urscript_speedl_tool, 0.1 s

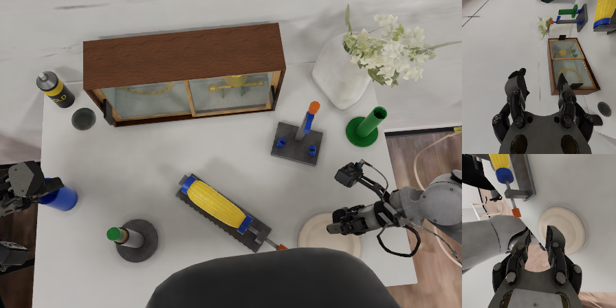R 231 873 90, -70 71 -13, 60 67 43, 30. L -328 675 152, 91 0 42, 0 100 0, 60. Camera 975, 0 96 28, 100 0 0

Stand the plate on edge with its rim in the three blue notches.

speedl(in_tool([-0.068, 0.083, -0.052, 0.39, 0.08, 0.28]), a=5) # right
rq_move(192) # right
speedl(in_tool([0.000, 0.000, 0.000, 0.00, 0.00, 0.00]), a=5) # left
rq_move(128) # left
